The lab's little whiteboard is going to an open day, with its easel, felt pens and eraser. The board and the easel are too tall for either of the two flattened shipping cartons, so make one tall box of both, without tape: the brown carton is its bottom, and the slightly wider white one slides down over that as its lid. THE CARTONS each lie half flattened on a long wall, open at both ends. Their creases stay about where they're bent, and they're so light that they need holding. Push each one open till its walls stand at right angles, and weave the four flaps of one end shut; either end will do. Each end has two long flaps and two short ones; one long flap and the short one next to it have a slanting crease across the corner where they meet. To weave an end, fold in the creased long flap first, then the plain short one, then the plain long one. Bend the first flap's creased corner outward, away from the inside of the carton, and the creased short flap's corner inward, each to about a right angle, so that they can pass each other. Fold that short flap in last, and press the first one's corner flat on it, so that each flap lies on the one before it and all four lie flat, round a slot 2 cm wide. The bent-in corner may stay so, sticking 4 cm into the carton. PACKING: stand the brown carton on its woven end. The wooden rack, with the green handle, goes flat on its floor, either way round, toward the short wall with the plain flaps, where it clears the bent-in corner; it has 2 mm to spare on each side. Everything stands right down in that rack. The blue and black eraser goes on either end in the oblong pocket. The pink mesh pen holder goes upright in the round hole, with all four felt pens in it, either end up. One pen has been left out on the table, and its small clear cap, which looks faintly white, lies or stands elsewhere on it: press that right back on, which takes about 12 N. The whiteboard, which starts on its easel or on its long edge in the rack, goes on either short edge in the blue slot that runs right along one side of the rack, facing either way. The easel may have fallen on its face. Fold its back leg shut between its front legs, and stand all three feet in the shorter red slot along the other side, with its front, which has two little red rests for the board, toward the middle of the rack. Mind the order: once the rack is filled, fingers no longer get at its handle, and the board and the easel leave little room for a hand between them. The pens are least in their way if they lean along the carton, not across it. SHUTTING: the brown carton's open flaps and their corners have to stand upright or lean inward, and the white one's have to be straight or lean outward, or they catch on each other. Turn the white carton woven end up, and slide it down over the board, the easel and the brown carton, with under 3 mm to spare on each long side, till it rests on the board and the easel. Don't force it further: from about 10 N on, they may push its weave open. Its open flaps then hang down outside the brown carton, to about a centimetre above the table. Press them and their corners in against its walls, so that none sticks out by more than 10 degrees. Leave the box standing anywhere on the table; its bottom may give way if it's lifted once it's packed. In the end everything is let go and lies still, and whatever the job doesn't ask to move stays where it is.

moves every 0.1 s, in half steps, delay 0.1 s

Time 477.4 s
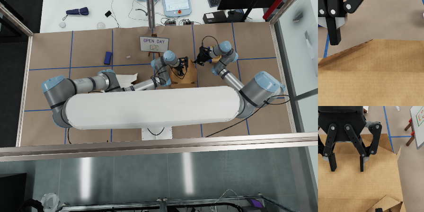C577 R574865427442582500500500600000 L550876413544590500500500400060

R488518358 L498504498
R486522358 L498504498
R498534392 L498504498
R512544426 L498504498
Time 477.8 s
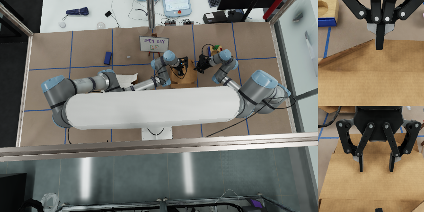C577 R572868410443582500500500600000 L550876413544590500500500400060

R514556458 L498504498
R514566478 L498504498
R504572490 L498504498
R492574494 L498504498
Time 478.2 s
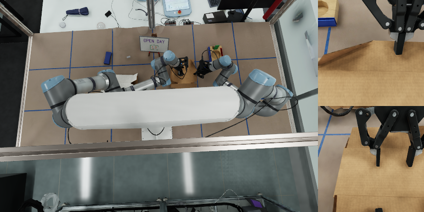C577 R573874405442582500500499600000 L550876413544590500500500400060

R476570498 L498504498
R460562498 L498504498
R498546484488488496500 L498504498
R538532468478478492500 L498504498
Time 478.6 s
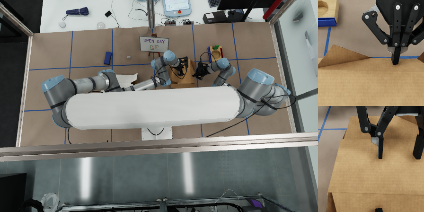C577 R571882405443582500500500600000 L550876413544590500500500400060

R578518448476474490500 L498504498
R606506434476476490500 L498504498
R600504412482482492500 L498504498
R590504392488490496500 L498504498
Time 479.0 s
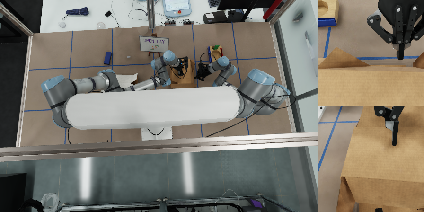C577 R580884399447583486490510599000 L550876413544590500500500400060

R560506374494494498500 L498504498
R536510360 L498504498
R490512382 L498504498
R452510408 L498504498
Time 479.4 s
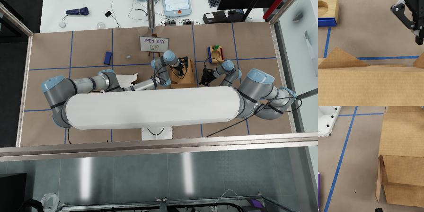C577 R586885384448583483487512598000 L550876413544590500500500400060

R430506452 L498504498
R420504490 L498504498
R438504524 L498504498
R456504548 L498504498
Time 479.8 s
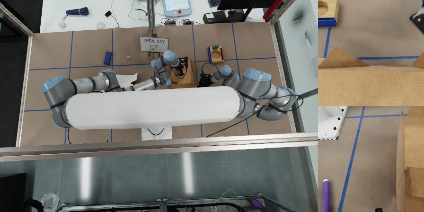C577 R578885379448583483487512598000 L550876413544590500500500400060

R476504562 L498504498
R490504572 L498504498
R488502574 L498504498
R484502574 L498504498
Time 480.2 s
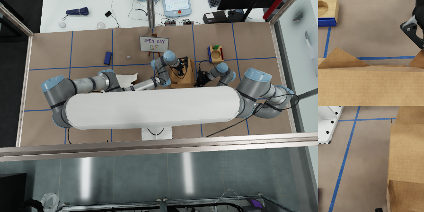C577 R575886386448583483487512598000 L550876413544590500500500400060

R470500566 L498504498
R460500560 L498504498
R466500544 L498504498
R474500530 L500504498
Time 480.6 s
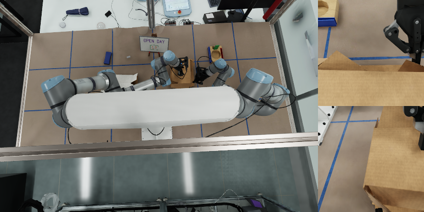C577 R571886394448583483487512598000 L550876413544590500500500400060

R486500516 L500504498
R494500508 L500504498
R498500504 L498504498
L498504498
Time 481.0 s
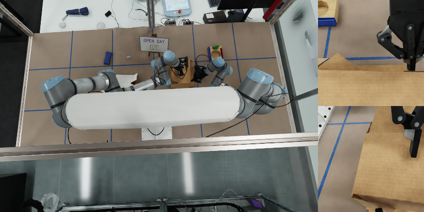C577 R569886396448583483487512598000 L550876413544590500500500400060

L498504498
L498504498
L498504498
L498504498
R528512514 L498504498
R556524528 L498504498
R578544538 L498504498
R590558544 L498504498
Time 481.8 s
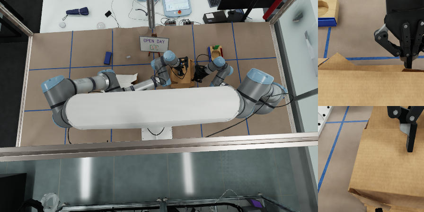C577 R573888398448584483487512598000 L550876413544590500500500400060

R584576542 L498504498
R574586538 L498504498
R546594528 L498504498
R520598518 L498504498
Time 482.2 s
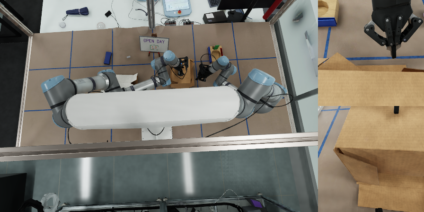C577 R583897403448584483487512598000 L550876413544590500500500400060

R506574510 L498504498
R496552502 L498504498
R486530498 L498504498
R478516498 L498504498
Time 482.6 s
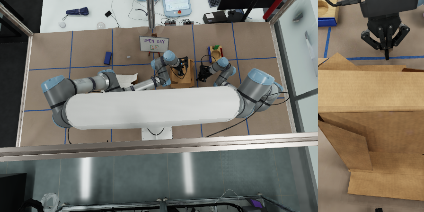C577 R584905404448584483487512598000 L550876413544590500500500400060

R470508498 L498504498
R464504498 L498504498
R464492496 L498504498
R464480496 L498504498
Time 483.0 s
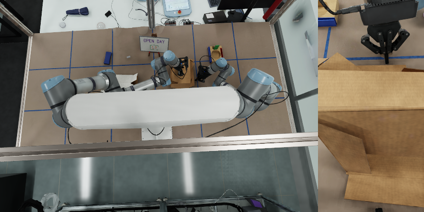C577 R581906404448584483487512598000 L550876413544590500500500400060

R462472496 L498504498
R462468496 L498504498
R458470498 L498504498
R456474498 L498504498
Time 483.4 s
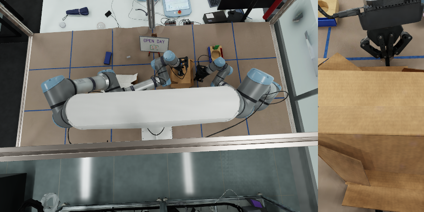C577 R576903404448583483487512598000 L550876413544590500500500400060

R454476498 L498504498
R450478498 L498504498
R494474512 L498504498
R538468526 L498504498
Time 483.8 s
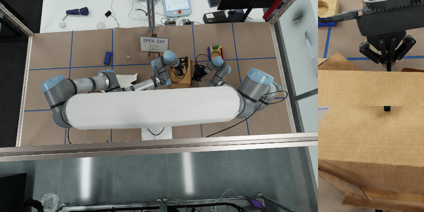C577 R572900404448584483487512598000 L550876413544590500500500400060

R568464552506506504500 L498504498
R588460576512512510500 L498504498
R588460598520522516500 L498504498
R582460614528530522500 L498504498
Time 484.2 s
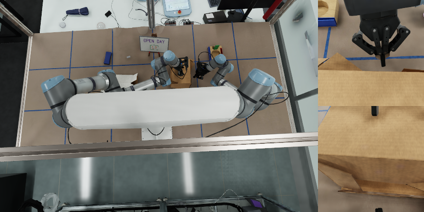C577 R579896411445583487490509599000 L550876413544590500500500400060

R576460624534534526500 L498504498
R568458632538538530500 L498504498
R550466602530530524500 L498504498
R534476570520520518500 L498504498
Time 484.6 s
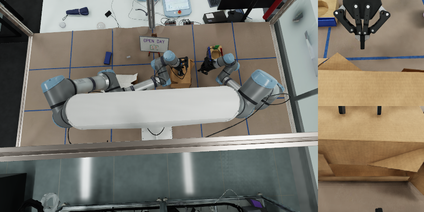C577 R588891426437577506504495600000 L550876413544590500500500400060

R520484540512512510500 L498504498
R510492520506506506500 L498504498
R504496510 L498504498
R500498504 L498504498
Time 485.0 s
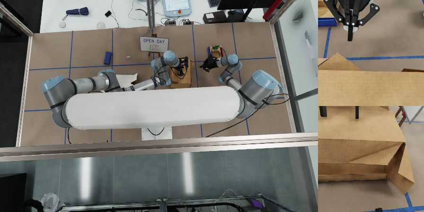C577 R591890431434574513509490599000 L550876413544590500500500400060

L498504498
L498504498
L498504498
L498504498
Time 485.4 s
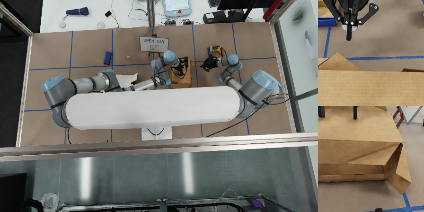C577 R591889431433573514510490599000 L550876413544590500500500400060

L498504498
R492510534 L498504498
R484518570 L498504498
R478526606 L498504498
R474530630 L498504498
R472532642 L498504498
R470532646 L498504498
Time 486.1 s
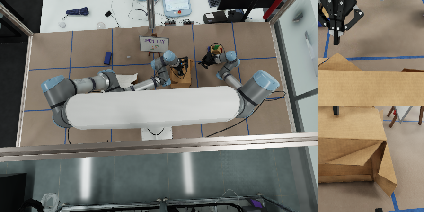C577 R588893444434573514509490599000 L550876413544590500500500400060

R452532624 L498504498
R434530602 L498504498
R418526562 L498504498
R406522532 L498504498
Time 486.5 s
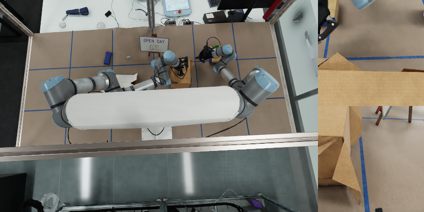C577 R582897459434573514509490599000 L550876413544590500500500400060

R424518492 L498504498
R448514464 L498504498
R474510444 L498504498
R496508430 L498504498
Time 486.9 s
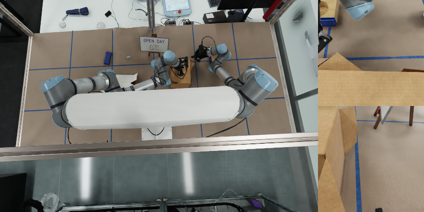C577 R573898458433573514509490599000 L550876413544590500500500400060

R508506424 L498504498
R512506418 L498504498
R512504418 L498504498
R510502418 L498504498
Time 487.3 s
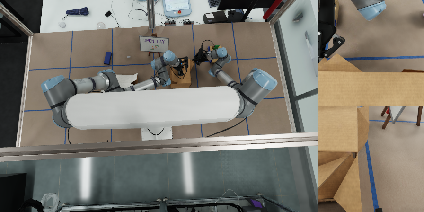C577 R574899449433573514509490599000 L550876413544590500500500400060

R500502422 L498504498
R488502424 L498504498
R472502432 L498504498
R458502440 L498504498
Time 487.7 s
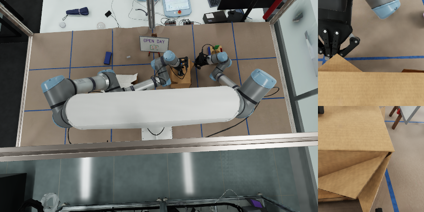C577 R573899440433573514509490599000 L550876413544590500500500400060

R500488454 L498504498
R544474468 L498504498
R570442476494496494500 L498504498
R582412484490492490500 L498504498
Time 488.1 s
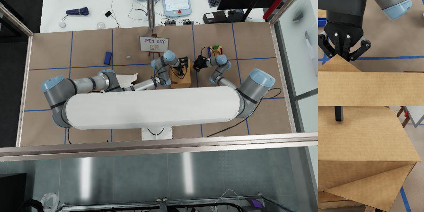C577 R573897435433573513509490599000 L550876413544590500500500400060

R576384488486488484500 L498504498
R566366488484484480500 L498504498
R532370488484486480500 L498504498
R500378486486486482500 L498504498
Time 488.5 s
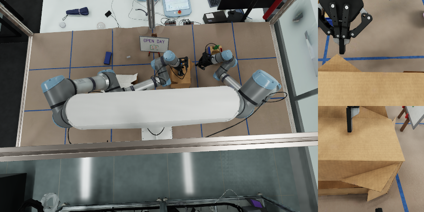C577 R582884433438579506503495600000 L550876413544590500500500400060

R454418484490490488500 L498504498
R418456484492494492500 L498504498
R428496494496496496500 L498504498
R442526502 L498504498
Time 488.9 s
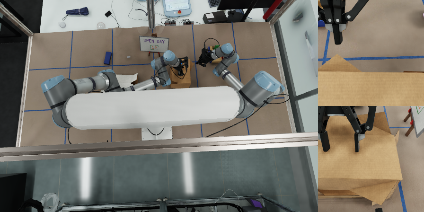C577 R577875432442582500500499600000 L550876413544590500500500400060

R466544512 L498504498
R484554520 L498504498
R486556522 L498504498
R484556524 L498504498
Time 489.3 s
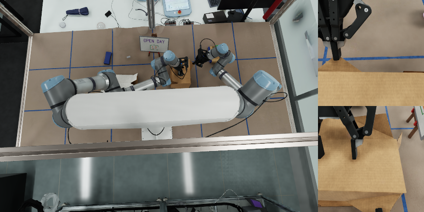C577 R572880433443582500499500600000 L550876413544590500500500400060

R472548522 L498504498
R462542520 L498504498
R468528514 L498504498
R476518508 L498504498
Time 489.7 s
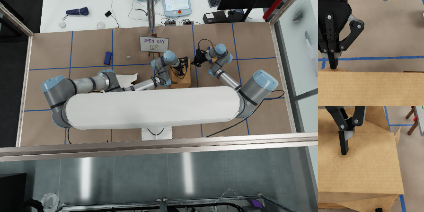C577 R569885436443582500499500600000 L550876413544590500500500400060

R512500504 L498504498
R546482502 L498504498
R582482486 L498504498
R612484472 L498504498
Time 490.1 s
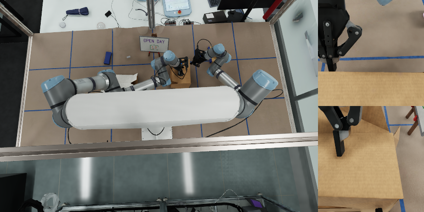C577 R571885437443582499499500600000 L550876413544590500500500400060

R628496452 L498504498
R638508438 L498504498
R608508448 L498504498
R576508462 L498504498
